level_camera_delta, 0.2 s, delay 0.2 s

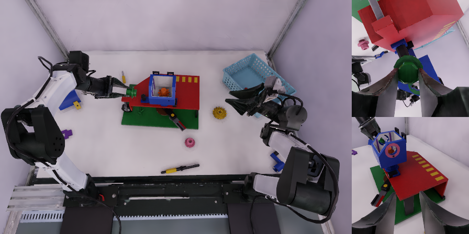R 206 586 393, -87 -13 48, 49 -1 87, 33. L -198 663 464, 64 72 25, 10 -41 91, 25. Camera 837, 1 88 47, 100 -1 0

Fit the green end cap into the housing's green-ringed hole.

R500500500500500500499 L531465499510500486475
